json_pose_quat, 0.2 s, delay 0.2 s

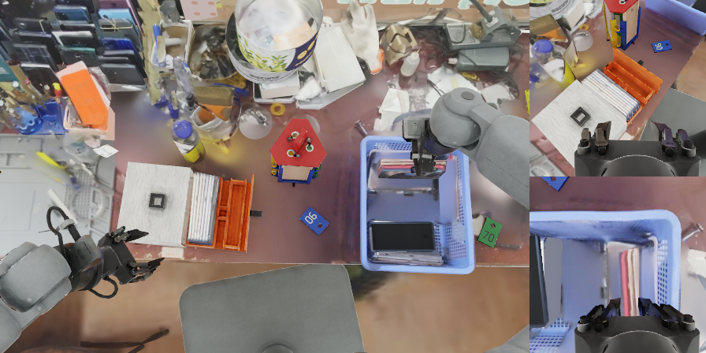R 427 -382 87, -2 -1 -100, 98 -20 -2, 26. L 324 204 235, 21 -45 -87, -91 -42 0, 59. Camera 177 11 1228, 24 -4 -97, -18 -98 0
{"right": {"position": [0.427, -0.382, 0.087], "rotation": [0.004, -0.775, -0.631, 0.012], "gripper": 0.026}, "left": {"position": [0.324, 0.204, 0.235], "rotation": [0.140, 0.815, -0.519, 0.217], "gripper": 0.059}}

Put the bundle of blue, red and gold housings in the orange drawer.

{"right": {"position": [0.427, -0.377, 0.178], "rotation": [0.002, -0.773, -0.634, 0.007], "gripper": 0.000}, "left": {"rotation": [0.140, 0.815, -0.519, 0.216], "gripper": 0.058}}
